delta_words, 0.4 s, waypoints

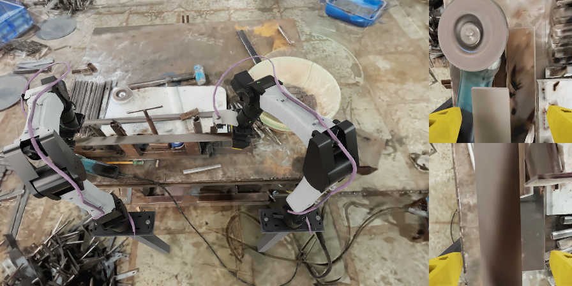R 52 680 443, -32 95 0, 0 0 100, 71. L -517 682 442, -34 94 3, 1 -2 100, 70. Camera 849, -2 85 52, 100 3 0

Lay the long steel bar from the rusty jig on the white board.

R left 1 down 1 near 4 tipnear 1 close 1 L down 2 near 5 tipnear 1 close 1
